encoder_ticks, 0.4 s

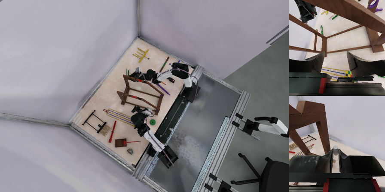R joints 26 115 60 63 -7 -1, 503 -41 195, 84 53 13, 53 -85 1, 17. L joints -16 65 30 4 46 54, 278 120 143, 38 -85 -36, -86 -18 -47, 80. Camera 128 300 1298, 15 -24 -96, -84 -54 1
2341,3361,2730,2767,1974,2033,17,1861,2792,2389,2099,2571,2661,80

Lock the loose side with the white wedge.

2345,3365,2728,2769,1984,2033,0,1861,2792,2389,2099,2571,2661,80
